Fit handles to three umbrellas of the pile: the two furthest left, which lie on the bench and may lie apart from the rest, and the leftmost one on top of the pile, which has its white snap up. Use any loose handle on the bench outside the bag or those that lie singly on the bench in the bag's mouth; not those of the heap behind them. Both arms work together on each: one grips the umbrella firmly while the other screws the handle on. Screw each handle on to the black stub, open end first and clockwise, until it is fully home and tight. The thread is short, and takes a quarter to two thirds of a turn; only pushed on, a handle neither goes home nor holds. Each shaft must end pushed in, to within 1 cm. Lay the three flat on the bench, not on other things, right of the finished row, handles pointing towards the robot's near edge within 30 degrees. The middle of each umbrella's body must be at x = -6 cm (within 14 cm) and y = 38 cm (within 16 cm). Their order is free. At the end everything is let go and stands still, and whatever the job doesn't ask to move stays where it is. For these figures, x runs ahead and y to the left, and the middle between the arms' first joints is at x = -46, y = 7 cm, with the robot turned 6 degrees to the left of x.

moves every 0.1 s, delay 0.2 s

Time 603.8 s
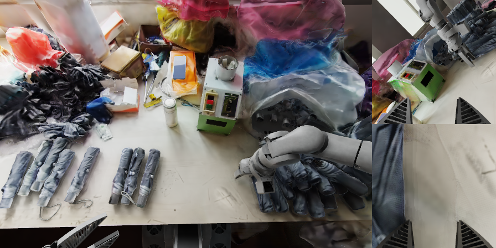C561 R567697287499600501401499489058e620570242 L452636244574520564536568436059e393568132

R466474498
R460466497
R457462498
R457462498e482484518
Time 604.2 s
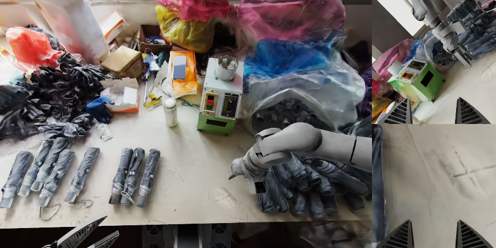C561 R554687285499600501401499490058e616567246 L452636244574520564536568436059e393568132

R457461497e479482519
R457463496
R465469498
R473476499
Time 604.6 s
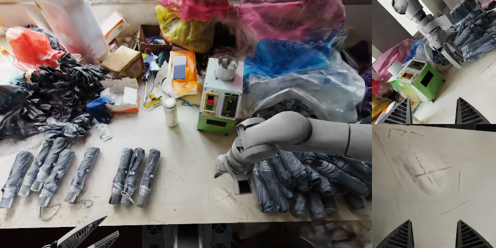C561 R538674284499600501401499490058e610561251 L452636244574520564536568436059e393568132

R486488499e487484507
R496497501e493489503
hold
hold
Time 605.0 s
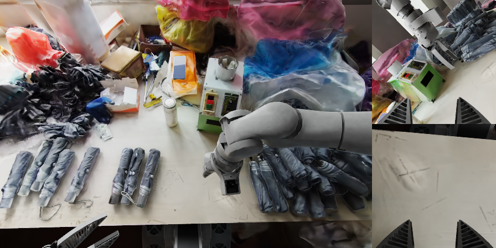C561 R529666283499600502401499489058e604554255 L452636244574520564536568436059e393568132

hold
hold
hold
hold
